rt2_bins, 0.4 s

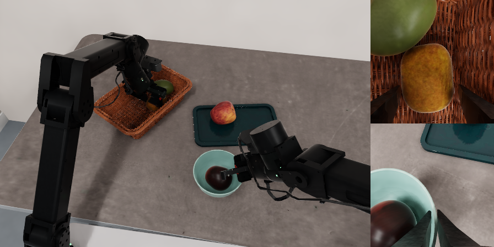R 245 -83 108, 46 40 -80, 46 -87 -17, 6. L 484 188 39, 12 -30 -95, -49 -85 20, 61. Camera -135 -2 722, 62 8 -78, 13 -99 0

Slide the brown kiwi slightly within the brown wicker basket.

0 128 128 128 128 128 128 255 105 155 135 170 140 124 76
